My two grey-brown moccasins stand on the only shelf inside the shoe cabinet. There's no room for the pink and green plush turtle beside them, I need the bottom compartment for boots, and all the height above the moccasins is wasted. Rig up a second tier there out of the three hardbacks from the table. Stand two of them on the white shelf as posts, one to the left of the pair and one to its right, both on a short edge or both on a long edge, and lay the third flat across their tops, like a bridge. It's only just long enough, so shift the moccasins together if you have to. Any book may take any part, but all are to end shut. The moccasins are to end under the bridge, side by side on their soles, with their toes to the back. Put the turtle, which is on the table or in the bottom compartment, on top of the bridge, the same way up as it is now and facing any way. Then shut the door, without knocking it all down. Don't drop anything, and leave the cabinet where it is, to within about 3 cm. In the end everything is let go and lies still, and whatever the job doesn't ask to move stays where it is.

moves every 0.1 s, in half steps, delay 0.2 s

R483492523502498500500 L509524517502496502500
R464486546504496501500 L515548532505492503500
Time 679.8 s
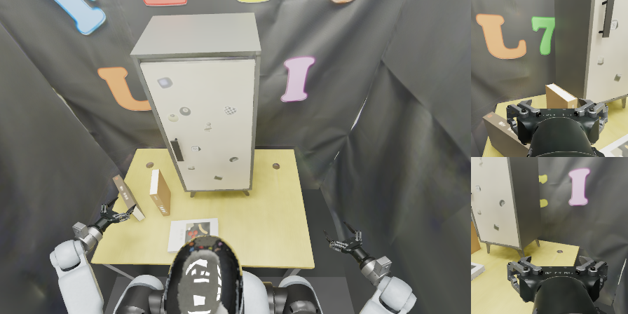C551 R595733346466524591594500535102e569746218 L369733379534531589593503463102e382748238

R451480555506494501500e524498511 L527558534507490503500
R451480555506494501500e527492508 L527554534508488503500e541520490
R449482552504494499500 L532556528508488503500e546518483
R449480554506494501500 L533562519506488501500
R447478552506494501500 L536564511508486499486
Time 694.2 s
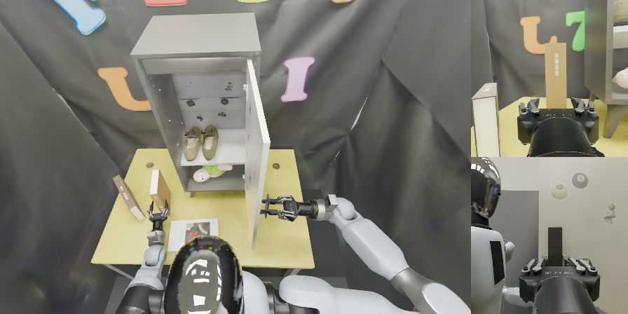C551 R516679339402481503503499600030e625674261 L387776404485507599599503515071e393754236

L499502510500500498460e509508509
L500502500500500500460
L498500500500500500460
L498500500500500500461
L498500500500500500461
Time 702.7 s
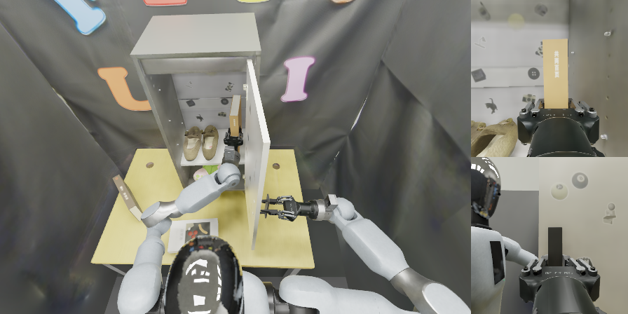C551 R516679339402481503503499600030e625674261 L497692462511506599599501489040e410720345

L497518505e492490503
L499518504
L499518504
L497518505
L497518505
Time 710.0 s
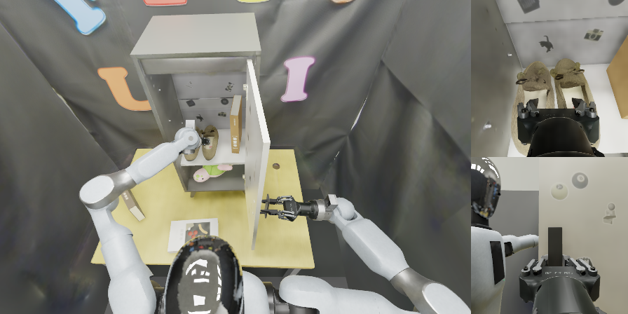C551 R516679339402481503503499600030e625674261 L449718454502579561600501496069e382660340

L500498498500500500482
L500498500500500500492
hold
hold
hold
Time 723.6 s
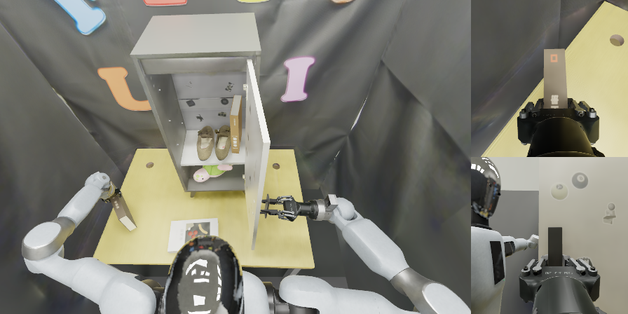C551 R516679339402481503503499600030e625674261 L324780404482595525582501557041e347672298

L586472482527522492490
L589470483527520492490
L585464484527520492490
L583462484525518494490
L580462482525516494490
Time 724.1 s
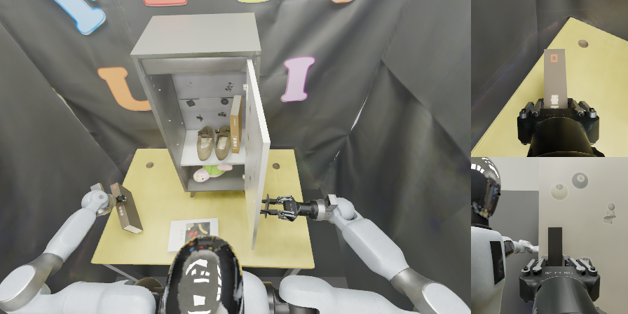C551 R516679339402481503503499600030e625674261 L340774396491589546590487542041e341683270

L581460484525518494490
L578458481523516495490e513504434
L576458479522514497490e512486440
L574460477520516499490
L574460477520516497490
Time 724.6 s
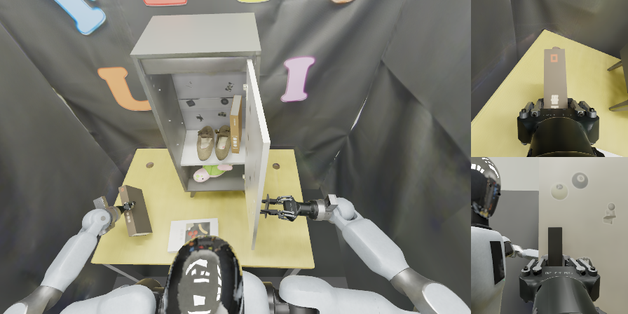C551 R516679339402481503503499600030e625674261 L357767390501578562594477527041e344693249

L572456480522514497490
L572454480522514497490e515478451
L572454480520514497490e512468458
L572454478518514499490
L570454480518514497490
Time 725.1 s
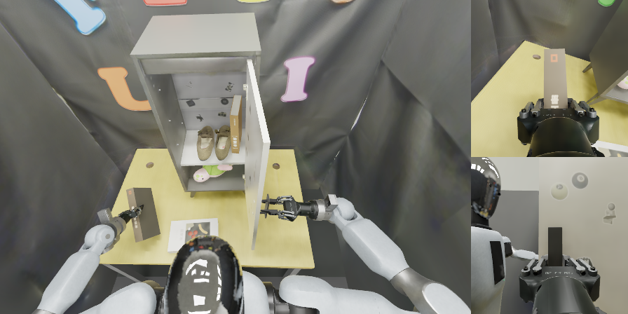C551 R516679339402481503503499600030e625674261 L373760382510567573596473512041e349693235

L572452482520514497490
L570450484520512497490e517484465
L572452484520514497490e514480470
L573446487520516499490
L569446488520514499490
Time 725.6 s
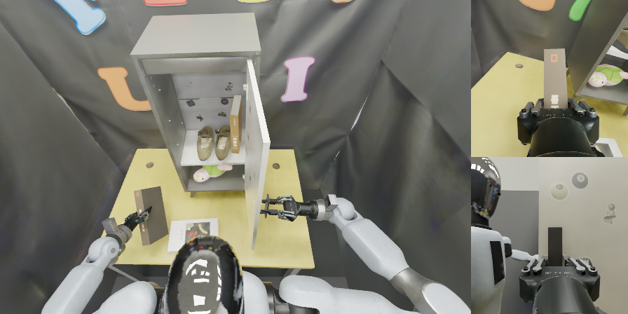C551 R516679339402481503503499600030e625674261 L388751377518556581596472498041e354690225

L579438491526514498490
L588430493530516498490
L595418500532518499490e498488500
L596410506536518501490e488488514
L591406515538516501490
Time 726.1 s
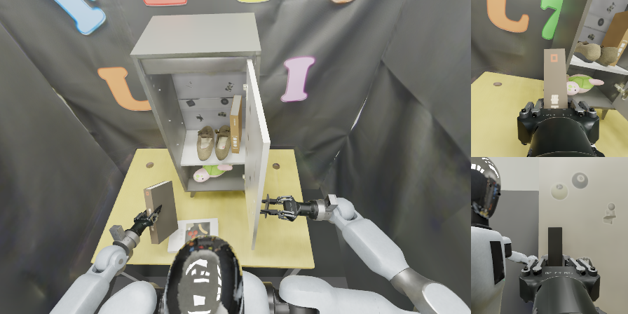C551 R516679339402481503503499600030e625674261 L405737374528539588595475481041e357689220

L582404523540514500490
L566394535543506502490
L557392542541500502490
L547386546539496502490e453488610
L543382546539494502490e455474626
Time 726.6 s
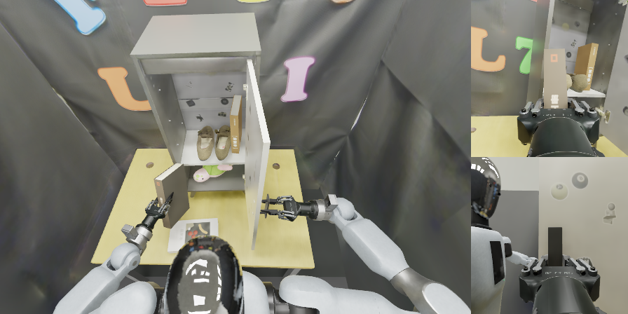C551 R516679339402481503503499600030e625674261 L422715382534509594594488467041e350690232

L539380543535490503490
L534380540533486501490
L528396526528488500490
L529416516520494501490
L518428516516492502490
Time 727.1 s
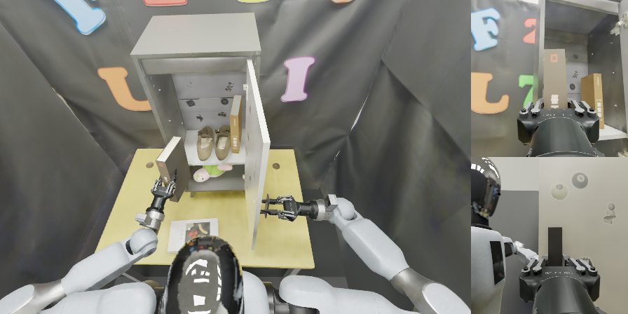C551 R516679339402481503503499600030e625674261 L428691395523485596597499477041e342686261

L519422518518490501490
L515444508514496500490
L510472499508502501490
L502484498
L502486498
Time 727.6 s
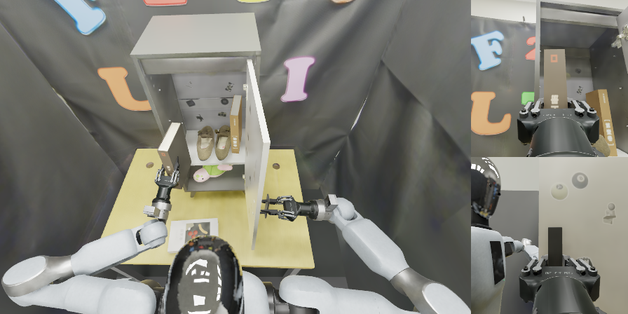C551 R516679339402481503503499600030e625674261 L432676399516473595599503484041e342679280

L504486497
L504486497
L504486497
L504490497
L502494498
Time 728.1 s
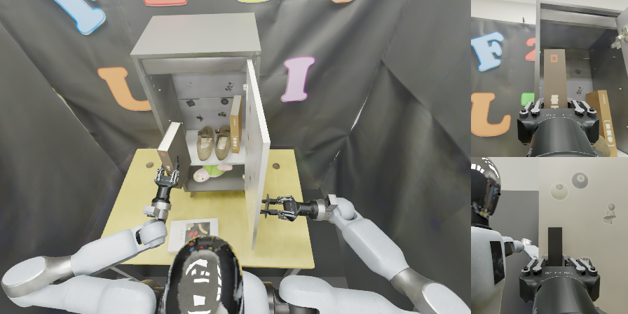C551 R516679339402481503503499600030e625674261 L432675399516472595599503484041e342679280

hold
hold
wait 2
L506454511504488497490
L510408525510478497490
L530408538512486500490
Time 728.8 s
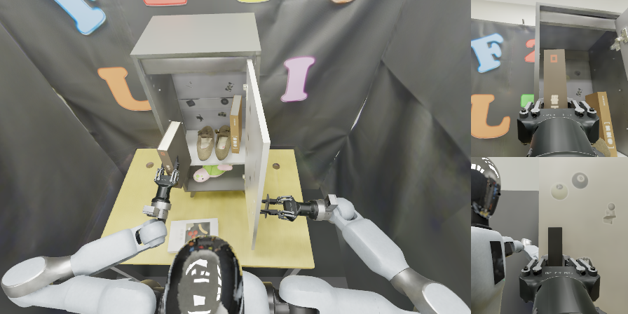C551 R516679339402481503503499600030e625674261 L431673400514471595599503487041e342678282

L526444557507492503490
L513478573501492504490e528488571
L511482573502494502490e527500561
L511490575
L509496576498494502490
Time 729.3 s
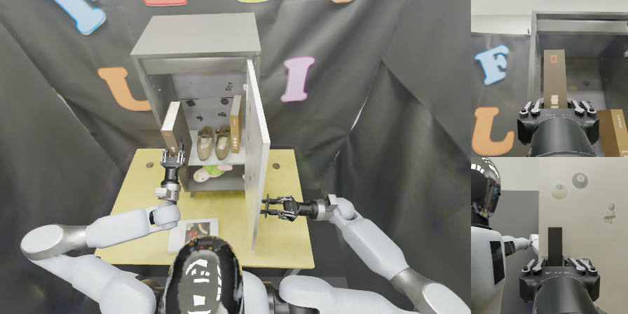C551 R516679339402481503503499600030e625674261 L437657412505465594600503496041e349669304

L507496576500494502490
L507498576e527512547
L499502579498494500490e524520543
L493506580496492501490
L495506578498492500490
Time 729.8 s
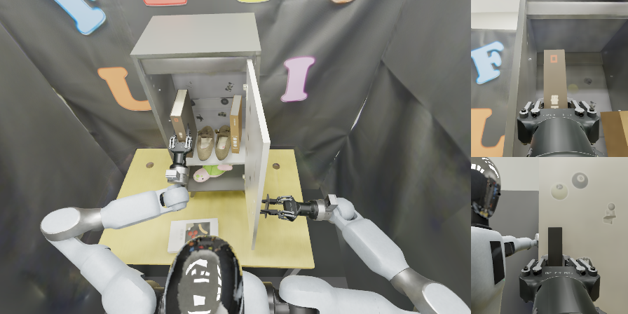C551 R516679339402481503503499600030e625674261 L442656430503466594600503498041e357668318

L487514575498492500490
L476520574496492499490
L470524573494490499490e518526526
L477536562496492501490e518536526
L483552551498494500490
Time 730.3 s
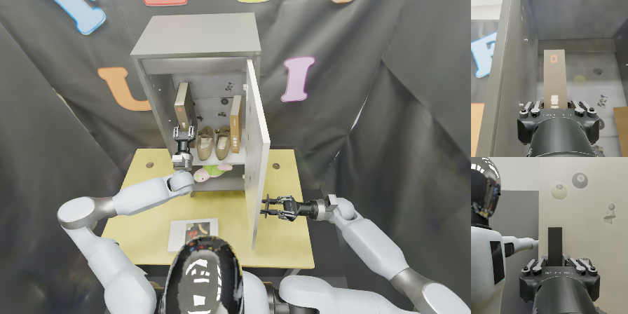C551 R516679339402481503503499600030e625674261 L440659448498469595600503503041e364670327

L484562545
L490566530
L491564520
L496562513
L495548511e507536507
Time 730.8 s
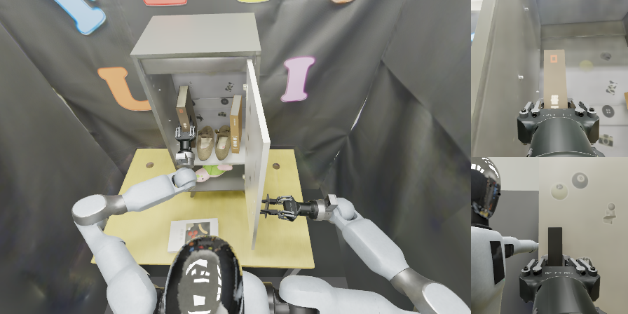C551 R516679339402481503503499600030e625674261 L438672458496470595600502505041e367677331

L495528507e503530504
L495522507
L497518505
L497524505
L497522505
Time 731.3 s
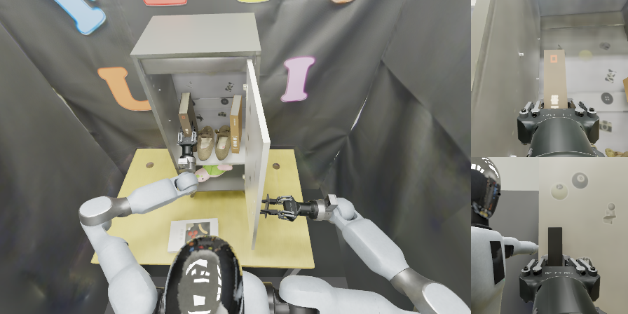C551 R516679339402481503503499600030e625674261 L437681459496470595600502505041e368683333

L497520505
L496518503e502522500
L496520503e502524500
L496518503
L494510503
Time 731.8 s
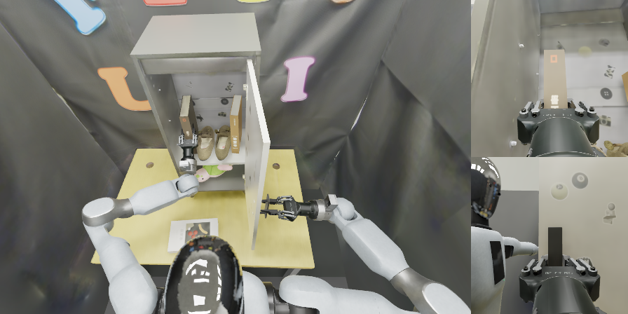C551 R516679339402481503503499600030e625674261 L438685459496470595600502505041e369686333

L496506503
L496506503
L496506503
L496506503
L496506503
L496506503
L496506503
L498506502
L498506500
L498506500
L498506500
L498504500
L498504500
L498504500
L498504500
L498504500
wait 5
L498502500500498500516
L498502500500498500516
L502502500498500500514
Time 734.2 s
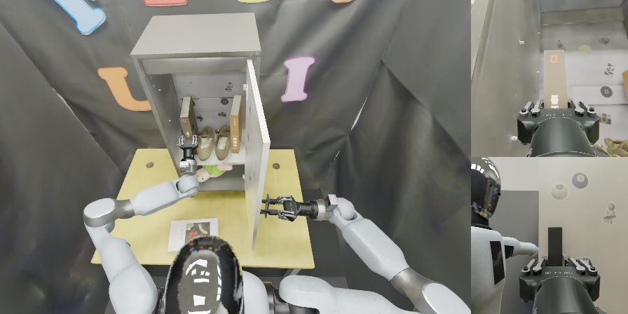C551 R516679339402481503503499600030e625674261 L437686460495469595600502506042e369688333

L510494499500502498505
L510490499
L508494499
L504496499
L504496469
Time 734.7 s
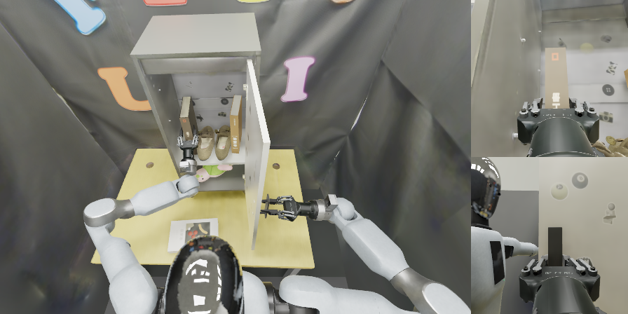C551 R516679339402481503503499600030e625674261 L437687460494470595600502507056e369688333

L505494439
L510500428
L520506428497508505500e468518462
L526510428495512509500e461520455
L520512430495512507500
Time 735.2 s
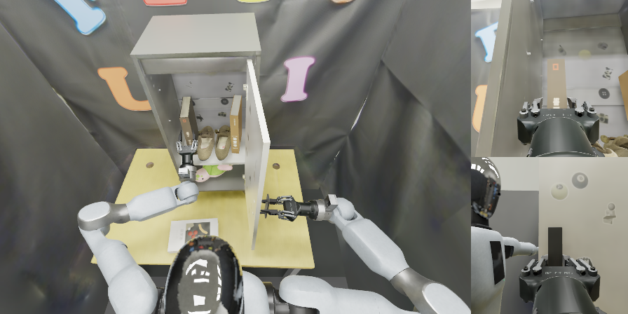C551 R516679339402481503503499600030e625674261 L437686449495470595600503506056e365687328

L531518437492518511500
L536530440489524520500
L532538443487526522500
L524544444487524522500
L517552447487522524500e461498425
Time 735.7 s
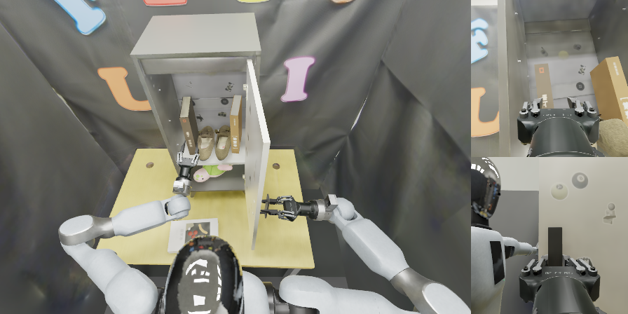C551 R516679339402481503503499600030e625674261 L445691432514477596598516490056e355687315

L511556452488522526500e465500422
L504562461486522526500
L501562467486522528500
L501566478484522529500
L502568484484520527500
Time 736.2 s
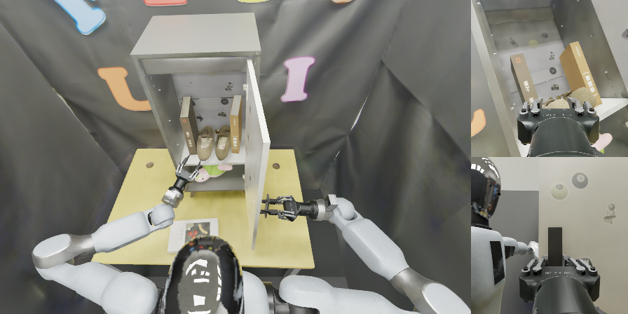C551 R516679339402481503503499600030e625674261 L449706420538495592587536466056e346685298

L497570492486520526500
L495574495484520527500
L490572499484518527500
L492570499483518525500
L490572499483518525493
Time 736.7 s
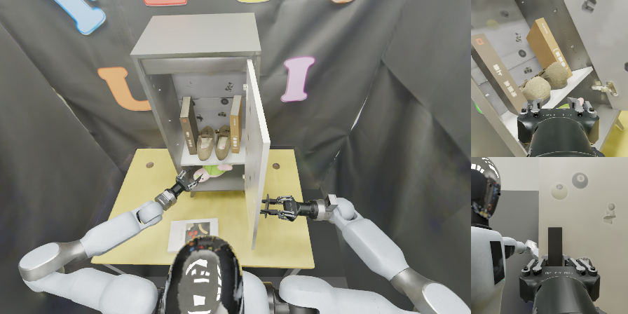C551 R516679339402481503503499600030e625674261 L450725414555520581566549443056e344683290

L490572497483520525493e504512512
L487572496483518523486e504514516
L486572498483516521490
L489572492481516519485
L485570492481516519490
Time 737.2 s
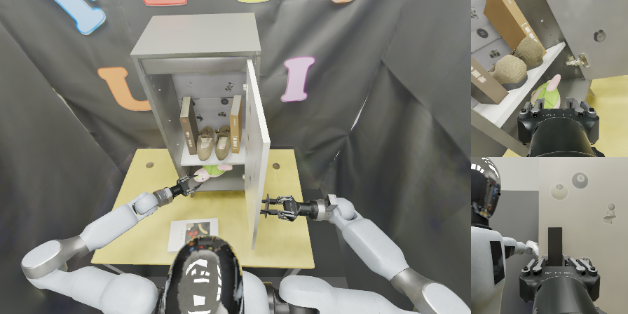C551 R516679339402481503503499600030e625674261 L449745411562544565543550425045e344684293

L482570488481514519485
L480570487480512517489
L481568481480512515484
L479568479480510515489
L478566475480510515484e509518519
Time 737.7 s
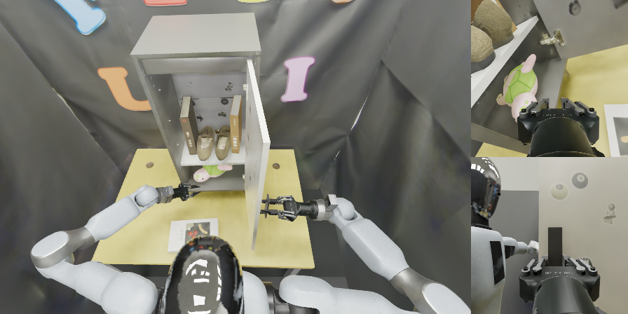C551 R516679339402481503503499600030e625674261 L446763405561565545522541411024e347685300

L478564473480508515489e509520519
L478562473480506513494
L480556471481506511495
L480552473483504510500
L483540478487502508500
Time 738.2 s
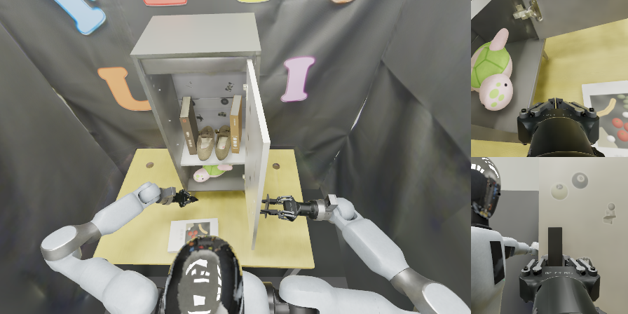C551 R516679339402481503503499600030e625674261 L441777397556578529511527404003e349687305

L489532481489502506500
L487528482491502505500
L490524483493502505500
L493516491
L495514493494500503500
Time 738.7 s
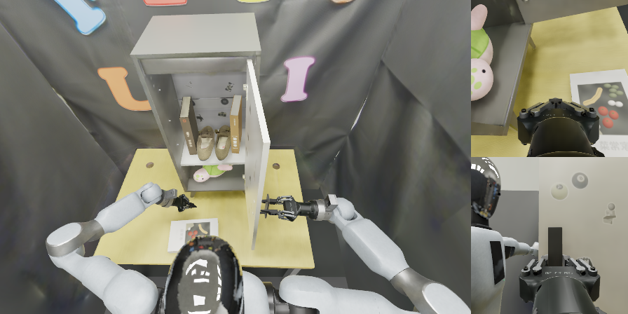C551 R516679339402481503503499600030e625674261 L437787391551584517506517402000e350688308

L495514491494500503500
L495514491e502510500
L493514491496500503500
L493514491494500503500
L495510495
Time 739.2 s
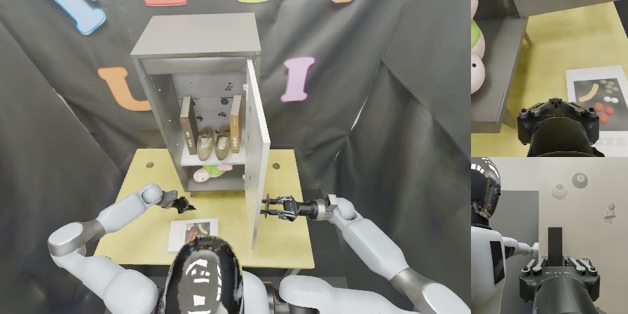C551 R516679339402481503503499600030e625674261 L436790388549586514505513401000e351689308

L495508497
L497506496
L498504498
L498504498
L498504498
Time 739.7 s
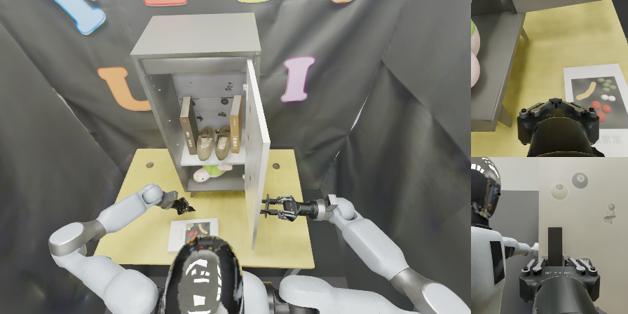C551 R516679339402481503503499600030e625674261 L436791387549587512504512401000e351690309

L498502498
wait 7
L500530500498500500500
L500560500
L498576498
L496572499
L498568498
L500546472
L501524449e485514468
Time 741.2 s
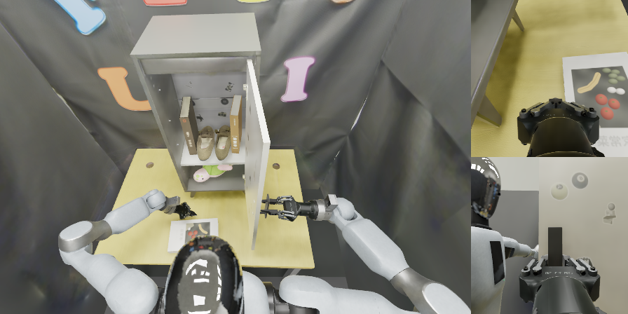C551 R516679339402481503503499600030e625674261 L436806386549587511504511401000e353694311

L506508432502502500500e477508453
L512506417
L515508405498504500500
L516512403
L515514397494504501500
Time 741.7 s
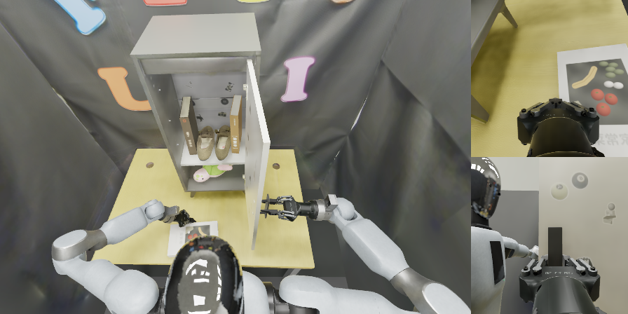C551 R516679339402481503503499600030e625674261 L435809377548586516506515401000e350695304

L513516395494504501500
L513516405494504499500
L511516420494504499500
L510516426494504501500
L508516428492504501500
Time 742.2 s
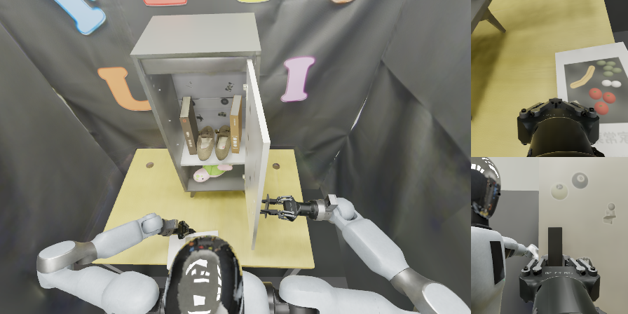C551 R516679339402481503503499600030e625674261 L437809363548586519506518402000e345692294

L508516440492504501500
L506516457492504501500e499508490
L488472473492504499500e491492469
L473428482493504497500
L498424500514506488500
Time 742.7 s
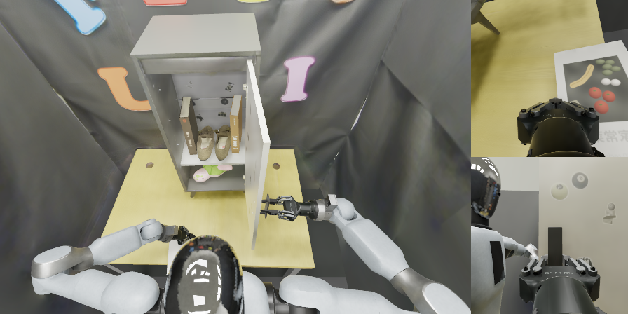C551 R516679339402481503503499600030e625674261 L436808355548586517504517402000e344691289

L532444497527510480500
L546474469527512478500
L546482467527514478500
L545488459525514478500
L541490462527512476500
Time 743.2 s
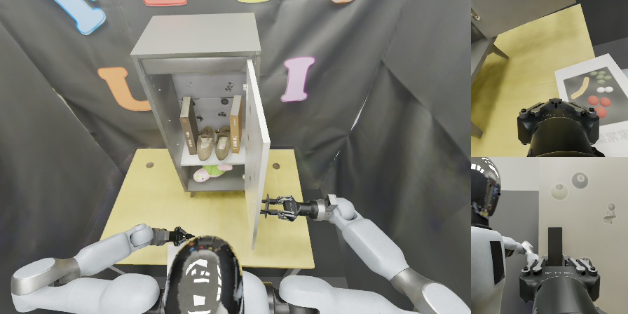C551 R516679339402481503503499600030e625674261 L440795352560575527500533406000e342685278

L540492454525512476514
L532494453525512478505
L529490451527510476508
L525490446525508474500
L517490439523508475518
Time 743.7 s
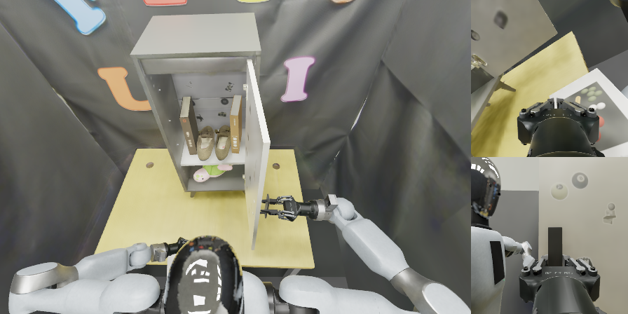C551 R516679339402481503503499600030e625674261 L451791343578552535499558418005e341685277

L513488437525508476515
L506488432525506478522
L502488431523502478516
L492498430523498480523
L486504429524498484516
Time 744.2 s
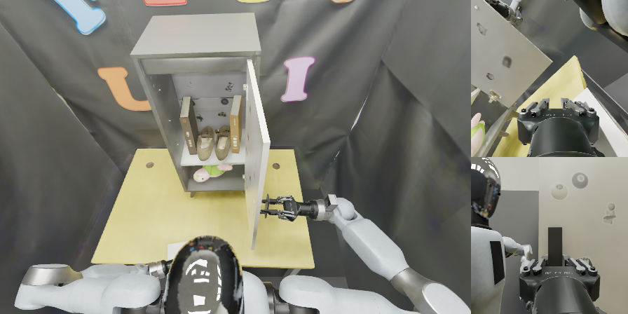C551 R516679339402481503503499600030e625674261 L457786328589522539510575435029e342691280

L477522437525492490523e510554497
L472536443527486494516e513566494
L467550454526480500514
L466558462525476506506
L465558471522474511500
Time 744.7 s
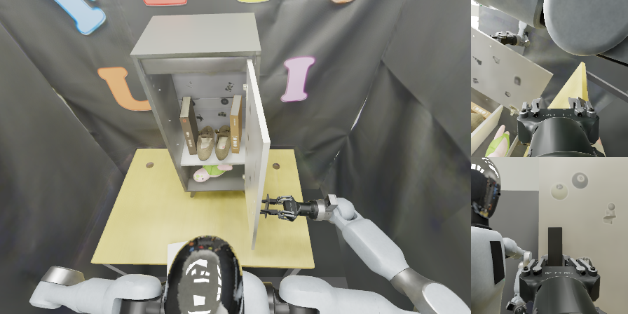C551 R516679339402481503503499600030e625674261 L452788313587501549523588458061e345704281

L466556477520472513500
L463548485518470516500e518550455
L466542487514470516500e514542445
L459536494512468516500
L461530496510468517500
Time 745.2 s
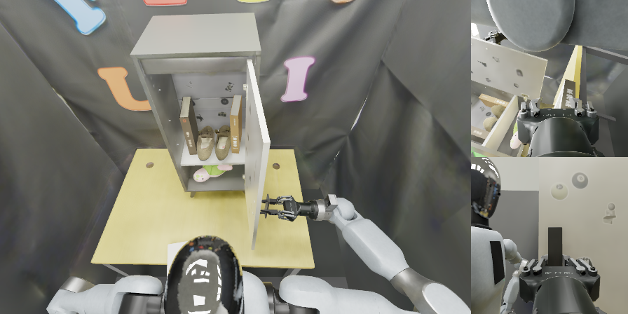C551 R516679339402481503503499600030e625674261 L444799308573497568522595480064e350719276

L459524496509468519500
L459518498509472519500
L472510500506482511500
L474506504503484510500
L476504503503484510500
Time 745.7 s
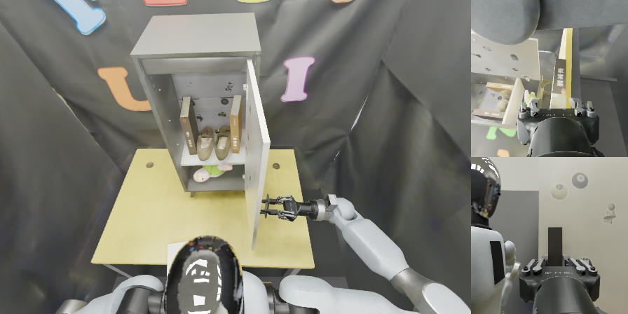C551 R516679339402481503503499600030e625674261 L432806307551500586509599494064e353724259

L482502499503486508500e510498454
L490500501503492504500e508498460
L490502501503492504500
L486502504503490506500
L486502500501490506500
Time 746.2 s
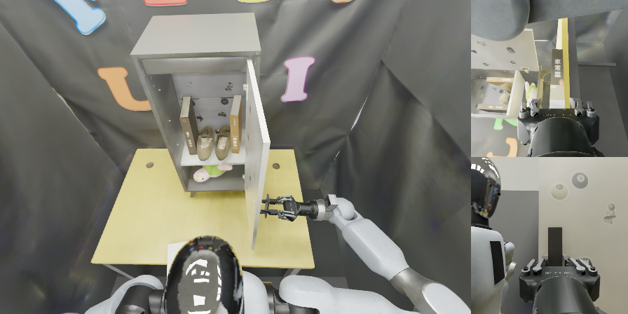C551 R516679339402481503503499600030e625674261 L427807307541501591502600498064e354723249

L484500500501490506500e508492458
L488498502503492504500e511492452
L492500503502494502500
L497500505
hold
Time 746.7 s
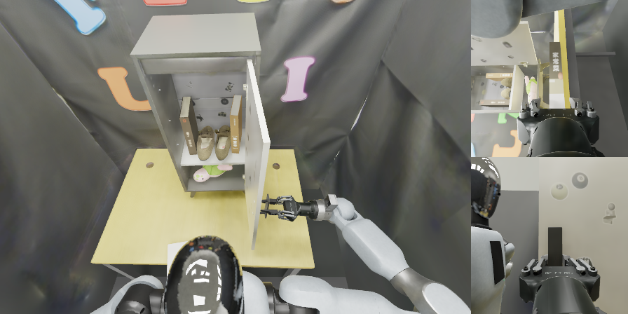C551 R516679339402481503503499600030e625674261 L423807307535502594498600499064e356722243

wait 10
L526502512500486500500
L550504527500474500500
L551496545501480496500
L529496560502492498500e526514468
L515496562e518504471
